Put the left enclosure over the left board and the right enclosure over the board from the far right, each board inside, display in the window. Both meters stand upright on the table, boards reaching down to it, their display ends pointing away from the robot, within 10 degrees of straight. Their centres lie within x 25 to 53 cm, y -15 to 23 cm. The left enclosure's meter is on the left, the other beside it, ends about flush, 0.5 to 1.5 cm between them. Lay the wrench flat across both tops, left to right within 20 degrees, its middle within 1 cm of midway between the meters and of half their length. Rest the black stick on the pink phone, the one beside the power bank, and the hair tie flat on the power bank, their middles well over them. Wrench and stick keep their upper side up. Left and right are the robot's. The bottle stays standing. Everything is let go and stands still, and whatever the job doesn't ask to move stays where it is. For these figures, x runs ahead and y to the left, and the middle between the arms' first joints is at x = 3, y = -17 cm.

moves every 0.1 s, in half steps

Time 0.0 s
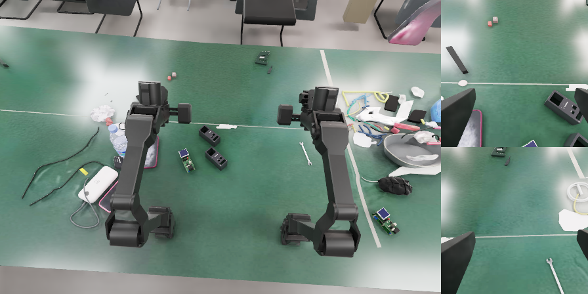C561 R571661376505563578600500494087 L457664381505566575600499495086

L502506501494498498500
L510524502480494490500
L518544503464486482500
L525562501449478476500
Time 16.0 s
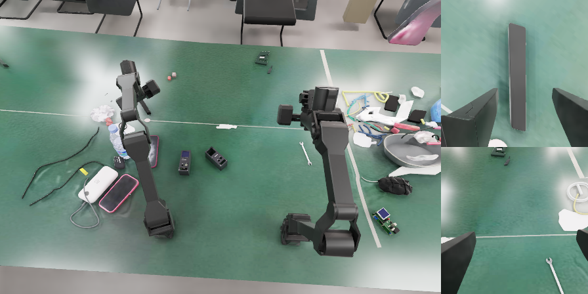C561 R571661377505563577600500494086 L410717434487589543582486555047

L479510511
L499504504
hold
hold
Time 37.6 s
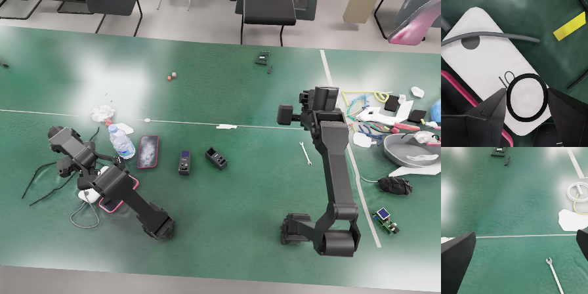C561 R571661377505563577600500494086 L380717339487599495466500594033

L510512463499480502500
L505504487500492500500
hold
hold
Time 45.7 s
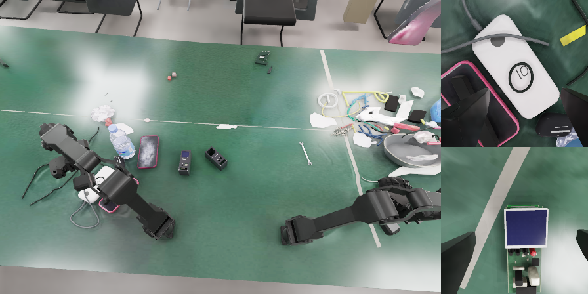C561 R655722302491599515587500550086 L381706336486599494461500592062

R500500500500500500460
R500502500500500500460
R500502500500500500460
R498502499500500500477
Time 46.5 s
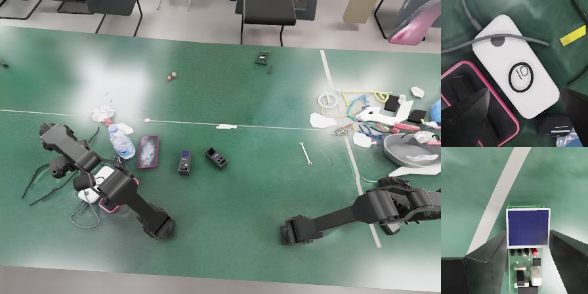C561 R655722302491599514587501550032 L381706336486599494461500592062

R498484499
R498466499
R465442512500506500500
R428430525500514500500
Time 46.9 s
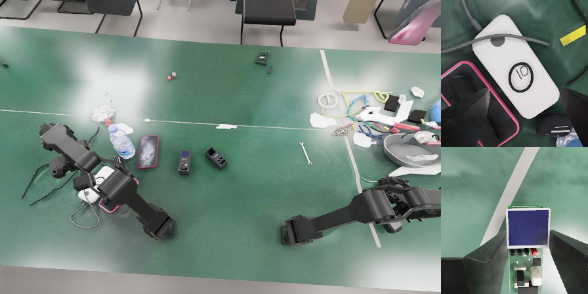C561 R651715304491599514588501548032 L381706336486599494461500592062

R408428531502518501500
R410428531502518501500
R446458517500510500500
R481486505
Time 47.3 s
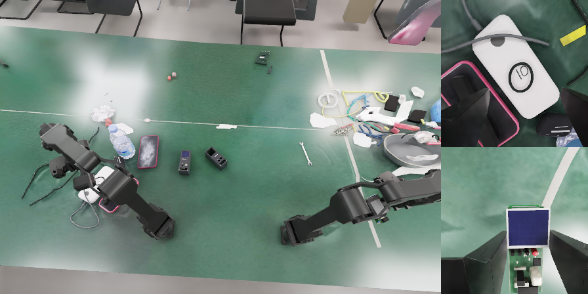C561 R637703308492599515592501538032 L381706336486599494461500592062

hold
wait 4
R501498503
R502500507
R500500517
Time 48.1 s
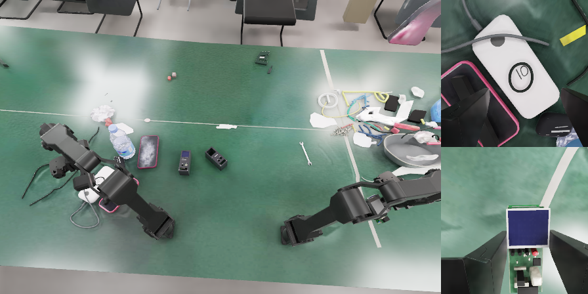C561 R637703309492599515592501539032 L381706336486599494461500592062

R498500527499502502500
R498498538497504501500
R497498546497506501500
R491500555495504502500
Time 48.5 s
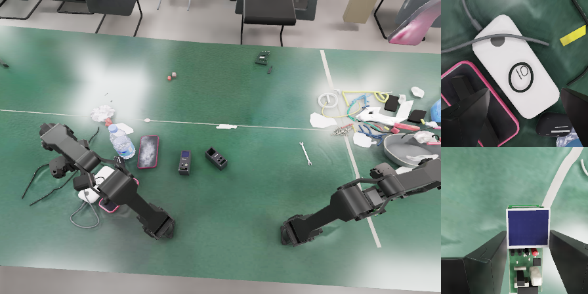C561 R636703317492599513593503537032 L381706336486599494461500592062

R489500562495504502500
R484498569496506500500
R479498576496506500500
R472498582496506500500
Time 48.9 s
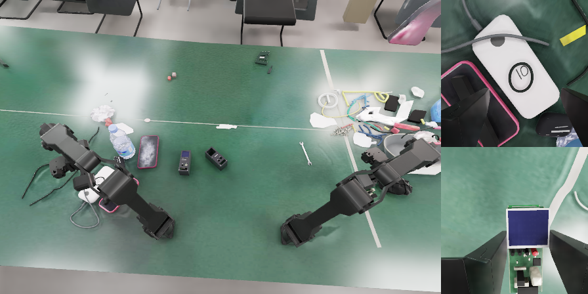C561 R632703331492599509594505534032 L381706336486599494461500592062

R466500588496508500500
R456500590496508500500
R446500595496508499500
R437500595495508496500
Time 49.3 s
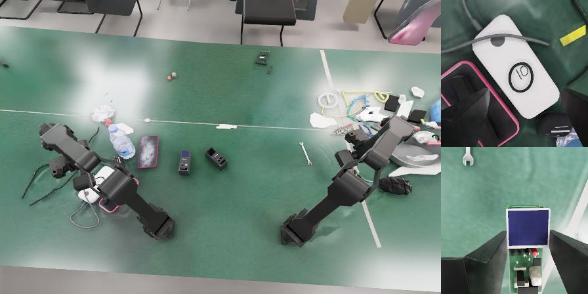C561 R623704349493600506596505529032 L381706336486599494461500592062

R426502596494508498500
R416500594497508497500
R405500589499510497500
R395502588499510497500
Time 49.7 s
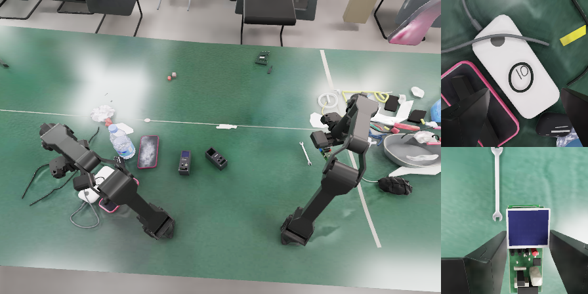C561 R605704368496600503597503523032 L381706336486599494461500592062

R386502582499510497500
R375502571500510496500
R367502564501510496500
R361504553503510497500
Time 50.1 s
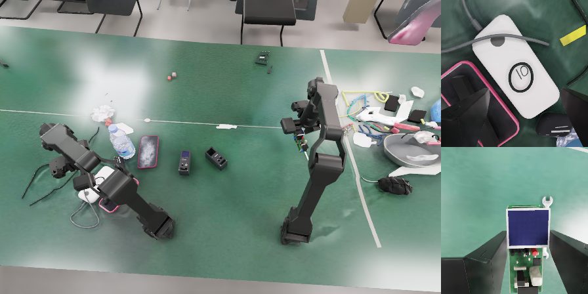C561 R580705381500600503599499517032 L381706336486599494461500592062

R357504543503510497500
R352504532503508499500
R350504521504508500500
R351504508504510500500
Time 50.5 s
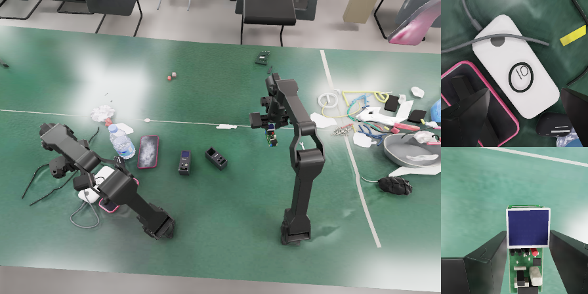C561 R550706387503600505599497511032 L381706336486599494461500592062

R351504495504510500500
R355504486506510500500
R359506477506508500500
R366506469506508502500
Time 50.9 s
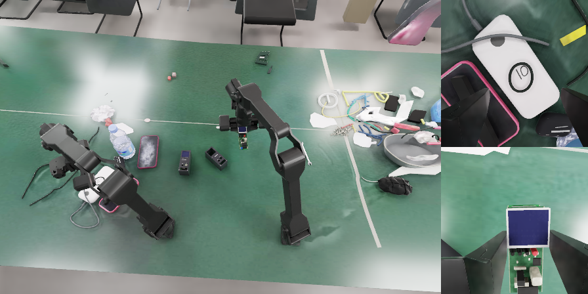C561 R521707383504600509600495505032 L381706336486599494461500592062

R373504463506508502500
R384502457505508504500
R392502453505506504500
R401504451505506504500
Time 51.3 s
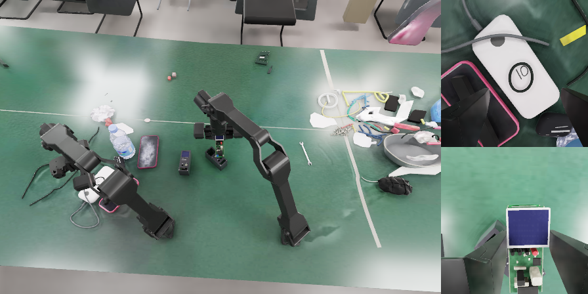C561 R499708375503599513600497500032 L381706336486599494461500592062

R414504451505506504500
R424504453503504503500
R435504457503504503500
R447500464
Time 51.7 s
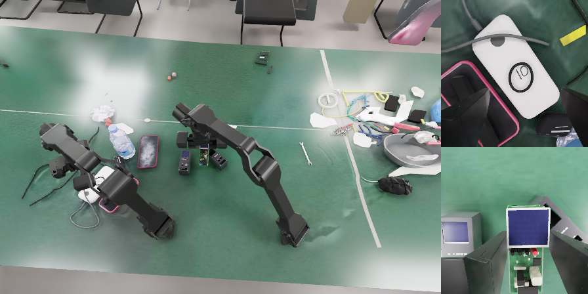C561 R484709365502599515600498497032 L381706336486599494461500592062

R459500469501504503500
R471500476
R485500488
R493500495
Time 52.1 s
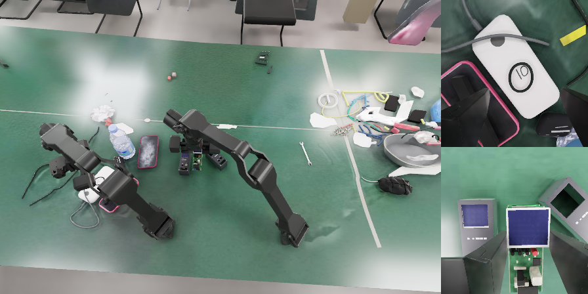C561 R479709361502599516600499496032 L381706336486599494461500592062

hold
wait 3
R497516501502500501500
R494550504504502501500
R492576503504504501500
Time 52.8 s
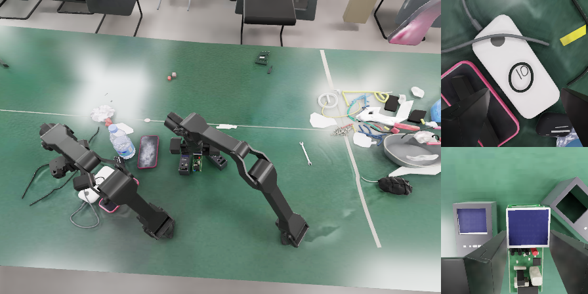C561 R479715362501598517600500495032 L381706336486599494461500592062

R495566502
R499532502
R500506500
hold
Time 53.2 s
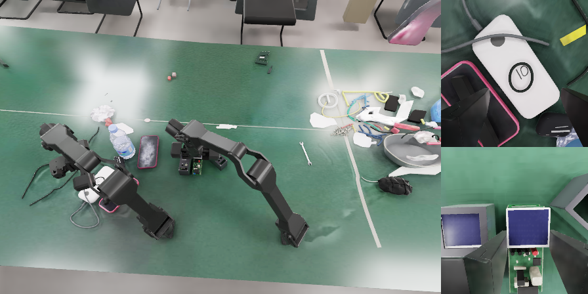C561 R478722362501598518600500494032 L381706336486599494461500592062

hold
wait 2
R503500499500500500514
R503500499500500500509
R500500500500500500505
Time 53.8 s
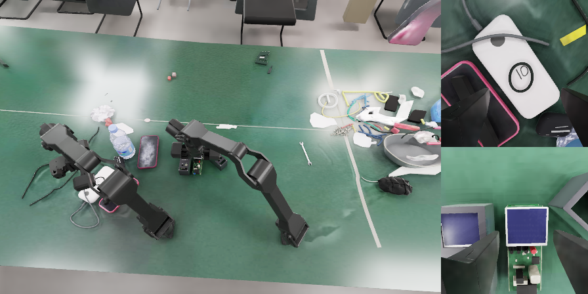C561 R479721362501598518600500494041 L381706336486599494461500592062

R500500500500500500495
hold
hold
R500482500
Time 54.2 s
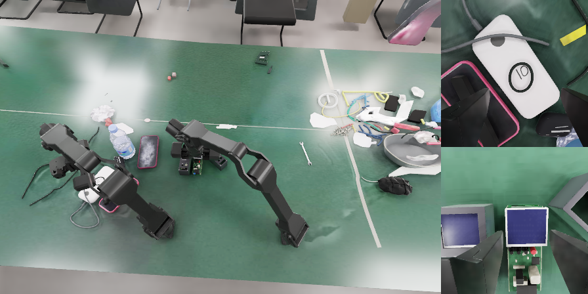C561 R479721362501598518600500494039 L381706336486599494461500592062

R502464501
R500472500
R500490500
hold
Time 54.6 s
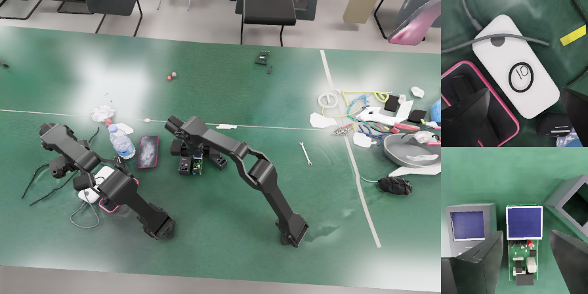C561 R479717362501598518600500494039 L381706336486599494461500592062

hold
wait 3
R526480499500490500536
R551462501500482500536
R538470502500486500521
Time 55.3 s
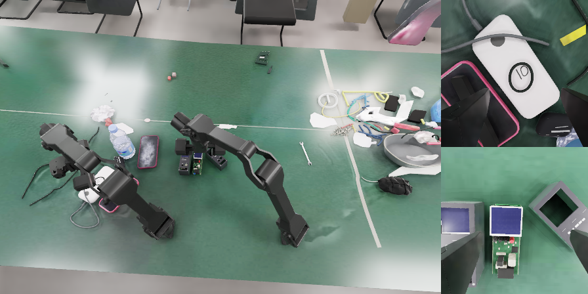C561 R484713362500598518600500501076 L381706336486599494461500592062

R512490503
R499500497
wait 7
R502500501500498500500
R506500502500490500500
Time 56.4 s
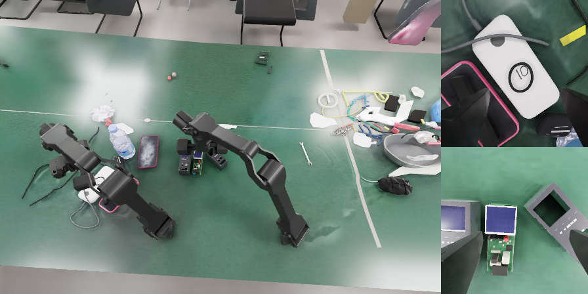C561 R485712362499598518600500503074 L381706336486599494461500592062

R511502504500478500500
R517502505502466501500
R522504504504460501500
R526504504504454501500
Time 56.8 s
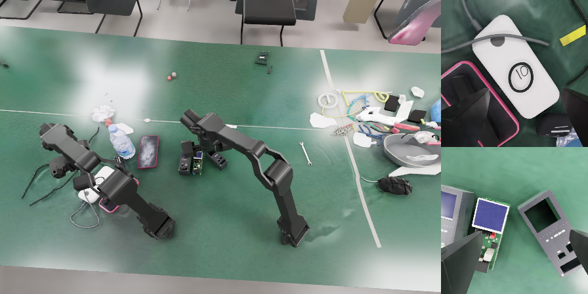C561 R489713363494598518596501527074 L381706336486599494461500592062

R526506504506452500500
R527508502506450500500
R525506501508452501500
R523504501508456501500
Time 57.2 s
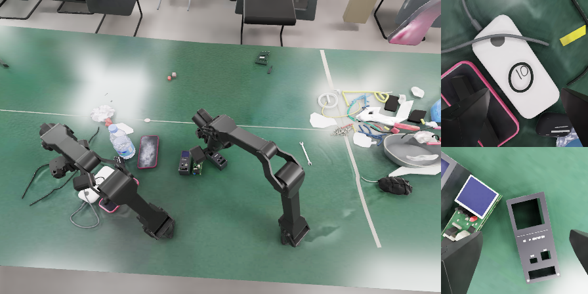C561 R495714363486597518582501557074 L381706336486599494461500592062

R522506498508462501500
R517504500508472501500
R510504497504482500500
R504500500503492499500
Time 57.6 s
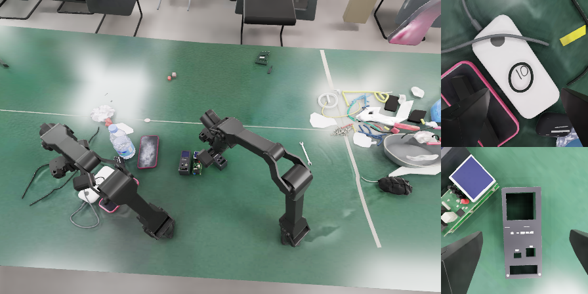C561 R497714363482597519572499570074 L381706336486599494461500592062

hold
hold
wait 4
R500516500
R499542497
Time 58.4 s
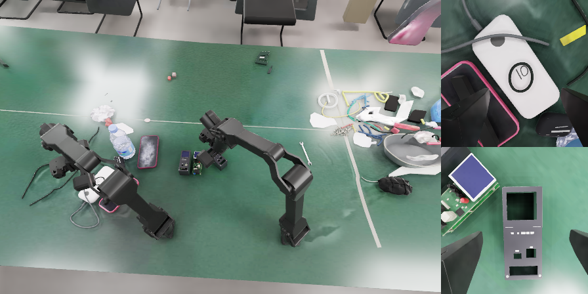C561 R497716363482596519571499570074 L381706336486599494461500592062

R499552497
R499530497
R502508501
R501498503
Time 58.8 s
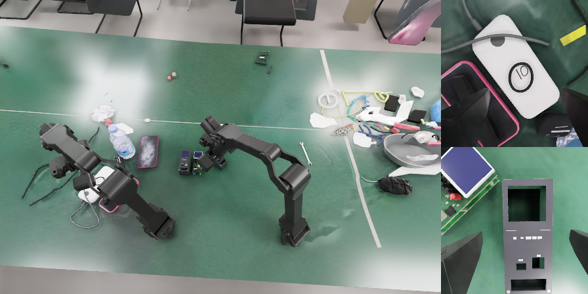C561 R497721363482597519571499571074 L381706336486599494461500592062

hold
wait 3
R500502500498500499460
R500502500498500499460
R498502499500500500472
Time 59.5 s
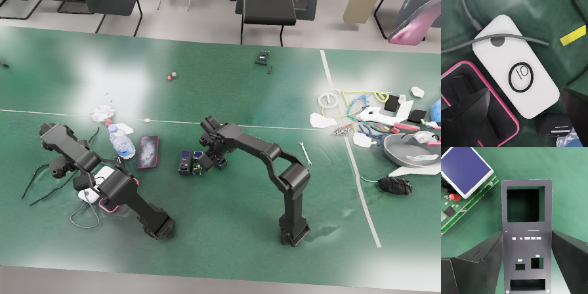C561 R497721363482597519571500571038 L381706336486599494461500592062

R500502500500500500494
hold
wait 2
R500502500500500500506
R502484501
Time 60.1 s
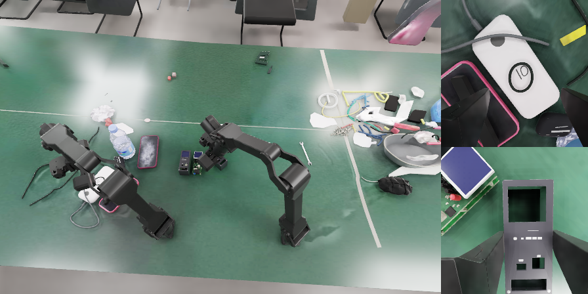C561 R497721363482597518571500571037 L381706336486599494461500592062

R501464498
R501432498499514502500
R501412498499528502500
R501442498500520500500
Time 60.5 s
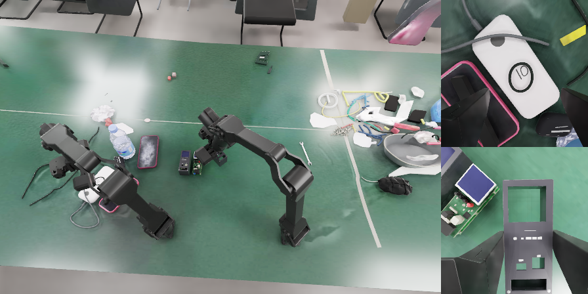C561 R497709363484597520578500562037 L381706336486599494461500592062

R501480498500506500500
hold
hold
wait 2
R498498499500502500500
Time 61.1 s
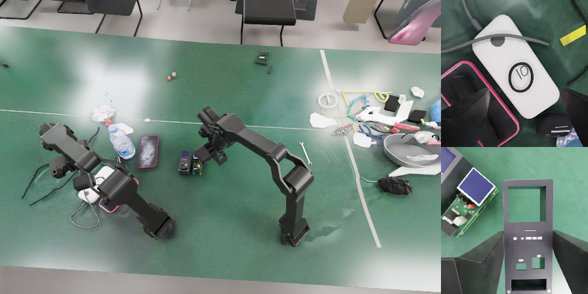C561 R497708363485597520579500562037 L381706336486599494461500592062

R494500500498508499500
R486500499498516499500
R475500497496524500500
R472500495496532500500
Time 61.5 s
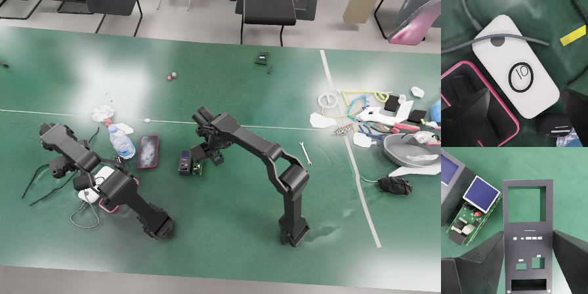C561 R494708362487597520586501551037 L381706336486599494461500592062

R467500496496536500500
R464500492498538499500
R461500489498540499500
R462502487498540499500
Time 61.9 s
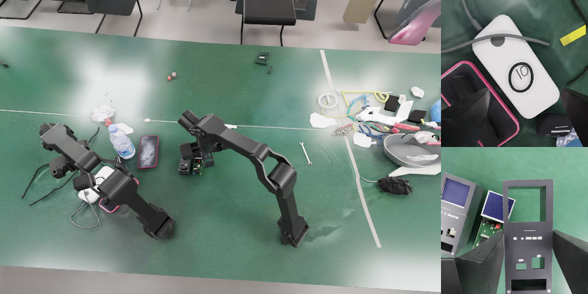C561 R487708360494597522596500527037 L381706336486599494461500592062

R464500488500540500500
R466502489501538503500
R470502488501534503500
R474502490502528501500
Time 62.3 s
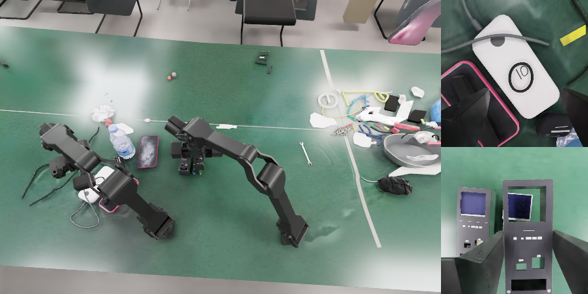C561 R480708358499597524600500502037 L381706336486599494461500592062

R481502493502522501500
R491502496502512501500
hold
hold
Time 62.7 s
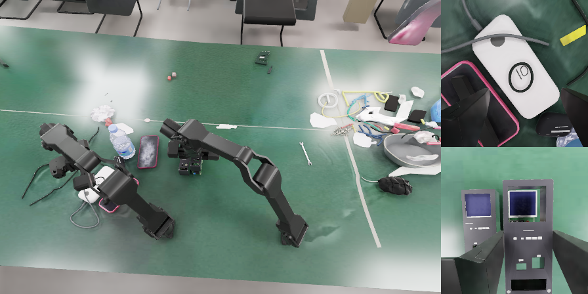C561 R478709357501597525600500494037 L381706336486599494461500592062

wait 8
R498504499
R500508500
R500510500
R499508502
R500508500
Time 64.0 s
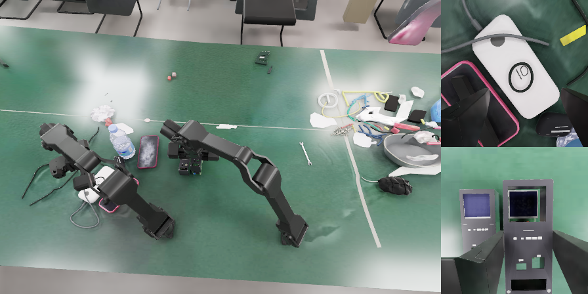C561 R478710357501597525600500494037 L381706336486599494461500592062

R500508500
R500510500
R500510500
R500510500
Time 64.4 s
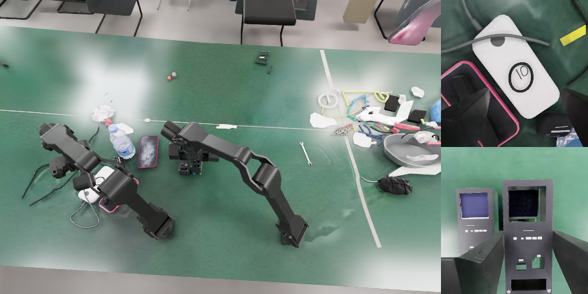C561 R478712357502597525600500494037 L381706336486599494461500592062

R499508502
R500510500
R498510499
R500510500
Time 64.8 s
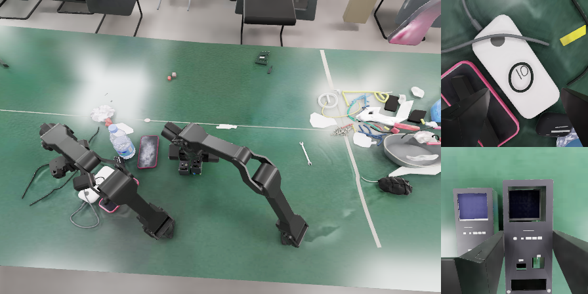C561 R478714357501597525600500494037 L381706336486599494461500592062

R500508500
R500510500
R500508500
R500510500
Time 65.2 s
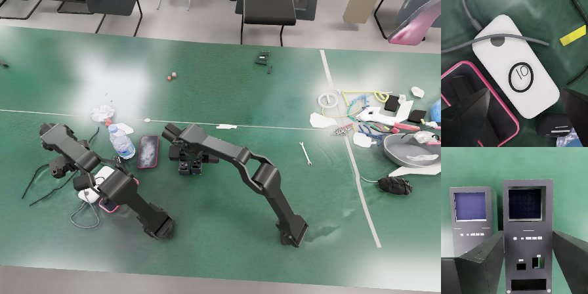C561 R478716357501597525600500494037 L381706336486599494461500592062

R499510497
R500510500
R500510500
R500510500
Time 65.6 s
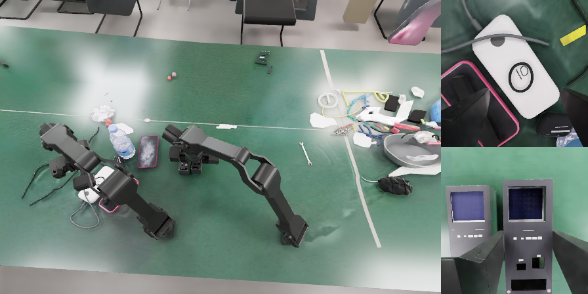C561 R478718357501597525600500494037 L381706336486599494461500592062

R500512500
R500510500
R500510500
R500510500
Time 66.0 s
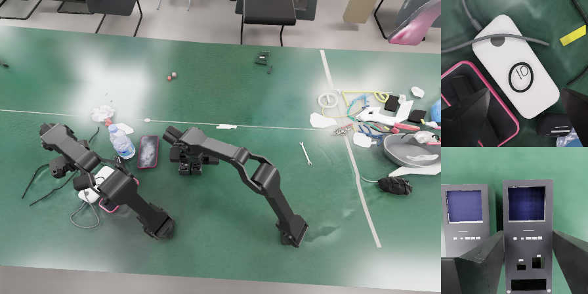C561 R478719357501597525600500494037 L381706336486599494461500592062

R500510500
R500510500
R500510500
R500510500
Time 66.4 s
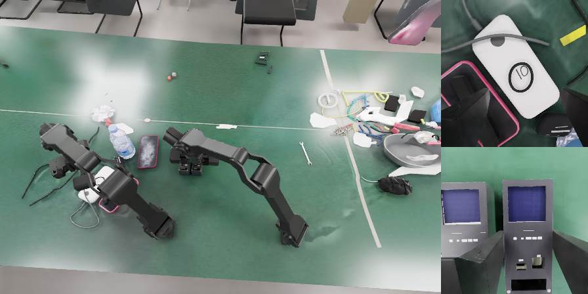C561 R478721357501597525600500494037 L381706336486599494461500592062

R500508500
R500506500
R500500500
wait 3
R500500500500500500514
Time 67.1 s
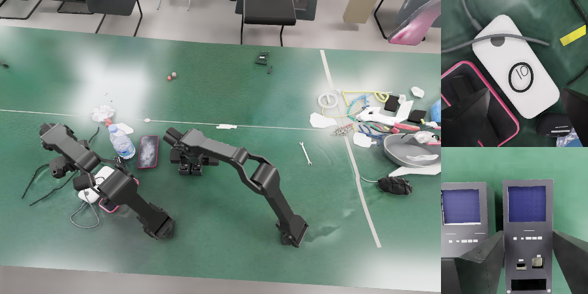C561 R478721357502597525600500494039 L381706336486599494461500592062

R502500501500500500508
hold
R500500500500500500495
hold
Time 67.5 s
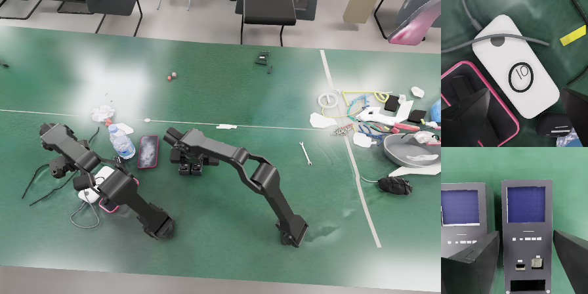C561 R478722357502597525600500494045 L381706336486599494461500592062

hold
R500484500
R501468498
R525456501502490501500
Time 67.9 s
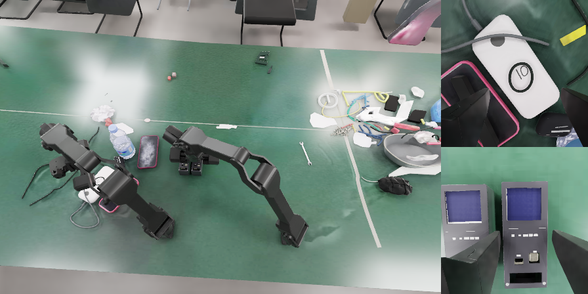C561 R479718357502597525600500495044 L381706336486599494461500592062

R552452505502482501500
R538470506500486500500
R512488503
hold
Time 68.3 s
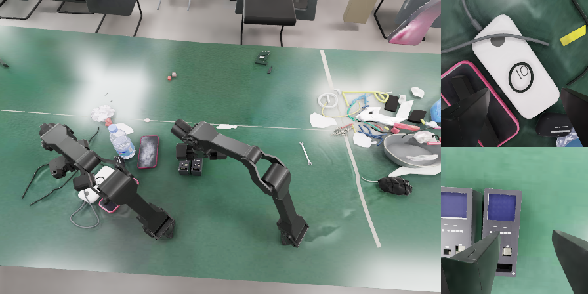C561 R484713358499597525600500503044 L381706336486599494461500592062

hold
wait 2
R507502505
R521502519499500497500
R544504535498498495500
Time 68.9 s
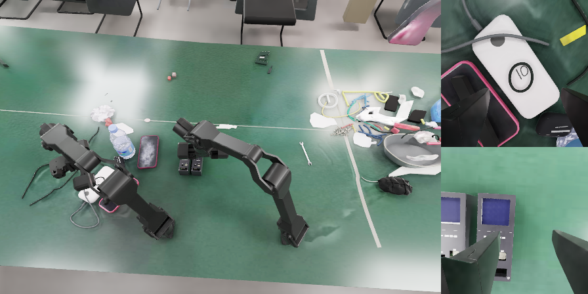C561 R487713360500597524600499503044 L381706336486599494461500592062

R568504550497498492500
R591508559495498491500
R610506565493498491500
R628510563490496492500
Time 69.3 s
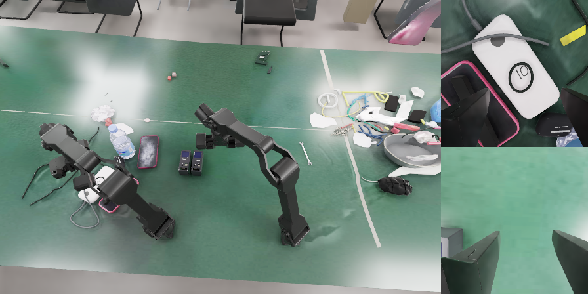C561 R506714372505598520600494504044 L381706336486599494461500592062

R642510560490494492500
R654510550488494493500
R663510538487494495500
R668510525487496495500
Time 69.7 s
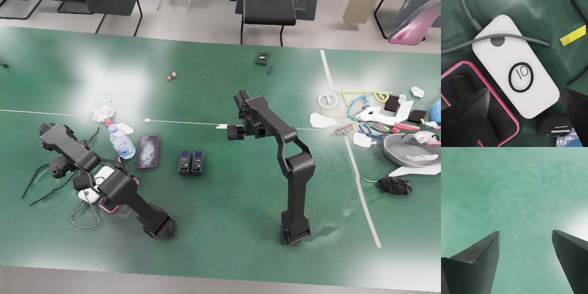C561 R538716382508599511599491508044 L381706336486599494461500592062

R667510512488496497500
R664510498489494500500
R657510484490494503500
R647510472490494503500
